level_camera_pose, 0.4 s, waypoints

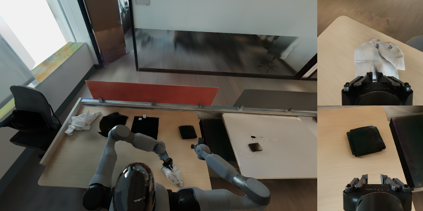R 367 1154 532, 10 85 52, 98 0 -18, 32. L 158 1249 350, 42 85 -32, -80 19 -56, 10. Camera 1328, 2 75 66, 100 -3 0
R592788383510585552598500482032 L539812337542585468420519444010

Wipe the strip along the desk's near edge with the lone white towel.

L528812338546585476440511421000
